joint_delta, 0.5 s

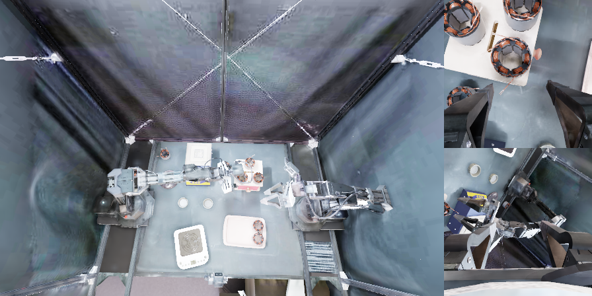R joints -2 -48 31 1 44 55, -5 -169 379, 0 88 -47, -57 39 73, 65. L joints 13 15 2 -1 35 -1, 125 -67 168, 14 -60 -79, -97 -24 1, 65. Camera -178 5 1151, 44 0 -90, 2 -100 1

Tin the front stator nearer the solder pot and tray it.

R500498480488512531500 L506509473505512499500
